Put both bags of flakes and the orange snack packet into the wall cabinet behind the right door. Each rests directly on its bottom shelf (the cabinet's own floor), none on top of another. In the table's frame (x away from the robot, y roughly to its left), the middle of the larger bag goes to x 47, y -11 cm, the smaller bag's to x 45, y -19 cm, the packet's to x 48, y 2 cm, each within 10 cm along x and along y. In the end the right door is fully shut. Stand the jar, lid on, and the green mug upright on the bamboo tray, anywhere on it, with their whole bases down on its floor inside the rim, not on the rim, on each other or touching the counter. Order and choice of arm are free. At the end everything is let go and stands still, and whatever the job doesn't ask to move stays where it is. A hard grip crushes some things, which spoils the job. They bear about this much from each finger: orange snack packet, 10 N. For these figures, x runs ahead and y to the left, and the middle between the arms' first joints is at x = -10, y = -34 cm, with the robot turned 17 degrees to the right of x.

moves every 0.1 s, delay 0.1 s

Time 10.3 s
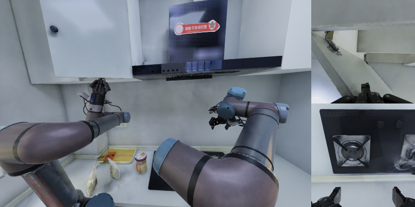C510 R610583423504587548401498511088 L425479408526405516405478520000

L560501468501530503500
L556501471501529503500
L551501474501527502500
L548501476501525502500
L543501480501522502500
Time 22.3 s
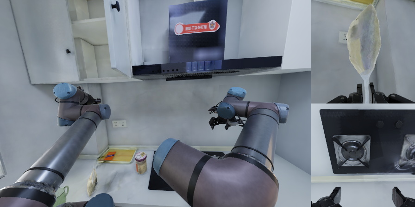C510 R610583423504587548401498511088 L389524437489533594401501488015

L538373433508526501490
L535379443507520500490
L531384453506516500490
L523386467505511500490
L516387478503507500490
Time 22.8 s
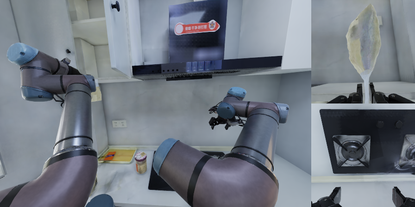C510 R610583423504587548401498511088 L399486419514526595401501514014

L511387490502504500490
L507387498501503500490
L518405520500506500490
L530423540500510500490
L546451557500514500490
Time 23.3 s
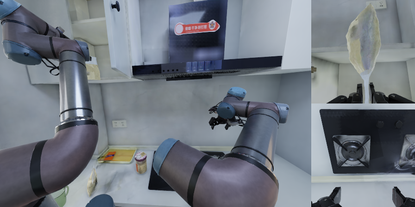C510 R610583423504587548401498511088 L403453416520524595402500520014

L558473569500516500490
L565489576500518500490
L569499580500519500490
L570505582500519500490
L570508583500519500490
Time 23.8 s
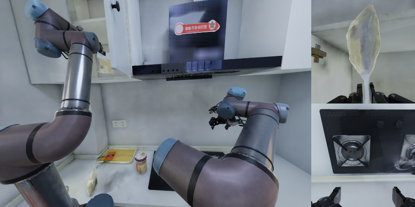C510 R610583423504587548401498511088 L419444436535524590407500536014

L564511576500518500490
L558512569500516500490
L543515550500512500490
L529516534500508500490
L517513520500505500534
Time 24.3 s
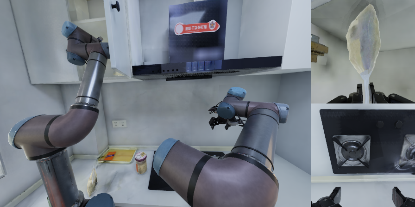C510 R610583423504587548401498511088 L437447457550524583414500552014

L509511512500503500534
L505507506500501500534
L503503502500501500534
L501502501500500500523
L501501501500500500508
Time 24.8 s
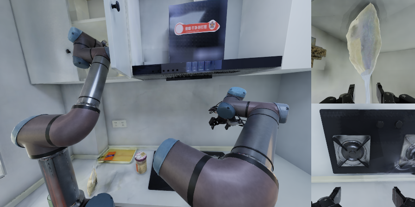C510 R610583423504587548401498511088 L440450461553524581416500554044

hold
hold
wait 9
L493498490
L486497480
L472495461500499500500
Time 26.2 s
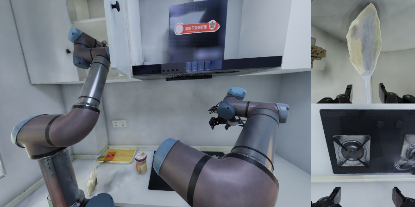C510 R610583423504587548401498511088 L440450461553524581416500554049

L459493444500497500500
L448497430500492500500
L440501421500488500500
L435511419500484500500
L433521419500481500500
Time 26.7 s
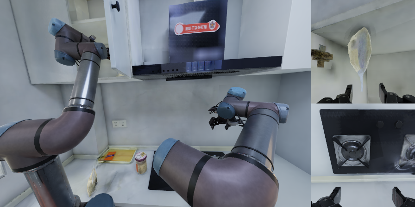C510 R610583423504587548401498511088 L427448444548524584413500550049

L443544429500483500500
L453564439500485500500
L468583457499489499500
L478597471498492498500
L481604491493493491500
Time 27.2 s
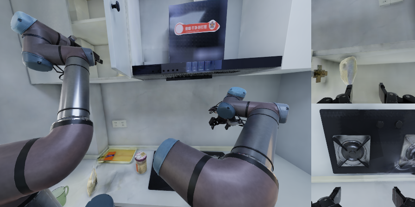C510 R610583423504587548401498511088 L411462425534525591406500535049

L480608506488493485500
L475606522480490477500
L471604533474487470500
L468599540469484466500
L467594544466482463500
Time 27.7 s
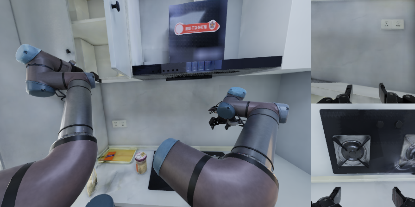C510 R610583423504587548401498511088 L404493427530532590405521524049

L467590546463480461500
L468587545462478461500
L470585542461476462500
L472584540460474463500
L475584536459473465505
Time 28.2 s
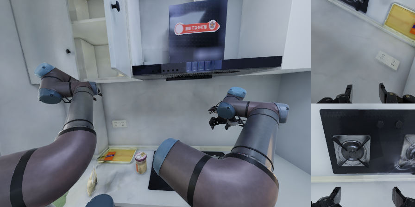C510 R610583423504587548401498511088 L394519440530553580420560490049

L477584532458472467505
L479585527458470469505
L481585523457469471505
L484585518457468474500
L486585514456467476500
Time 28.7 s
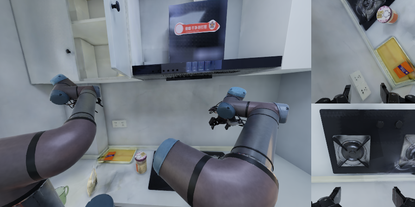C510 R610583423504587548401498511088 L387544450531574560454567442053

L488584509455467478500
L489583506455466480500
L491581501454465483500
L492579497454465486500
L493577493453464489500
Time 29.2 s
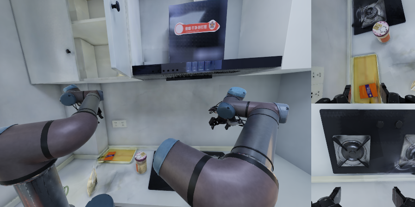C510 R610583423504587548401498511088 L384569452533589533493537407053

L494574489453464492500
L496571485452464495505
L496568482451465498505
L497564479451466502506
L497561477451466505506
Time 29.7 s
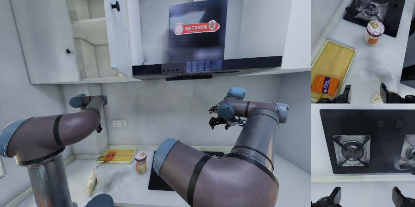C510 R610583423504587548401498511088 L382591449534594500531488406056

L497556474451467508500
L498552472450468511500
L497547471450470514500
L497543470450471517500
L496537470450474521500
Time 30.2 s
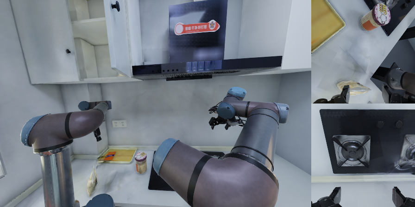C510 R610583423504587548401498511088 L381608441533587464562451439059

L496533470451476524500
L494529471451478527500
L494527472452481529500
L492526474452484532505
L491525476453486534505
